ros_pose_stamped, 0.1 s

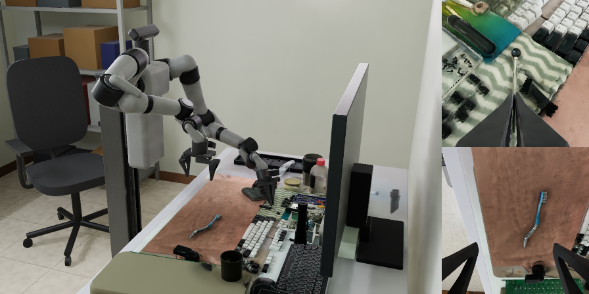R 301 -184 173, -1 -2 -100, 100 1 -1, 89. L 522 3 16, 45 -56 -70, -78 -63 0, 4. Camera 936 -1643 863, -33 88 -34, 93 35 0
right_pose: {position: {x: 0.3009, y: -0.1844, z: 0.1735}, orientation: {x: 0.705, y: 0.709, z: -0.012, w: 0.003}}
right_gripper: {position: 0.0893}
left_pose: {position: {x: 0.5219, y: 0.0030, z: 0.0165}, orientation: {x: 0.830, y: -0.399, z: 0.351, w: 0.168}}
left_gripper: {position: 0.0035}

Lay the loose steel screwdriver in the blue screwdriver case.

left_pose: {position: {x: 0.5245, y: 0.0062, z: 0.0394}, orientation: {x: 0.836, y: -0.385, z: 0.356, w: 0.161}}
left_gripper: {position: 0.0000}
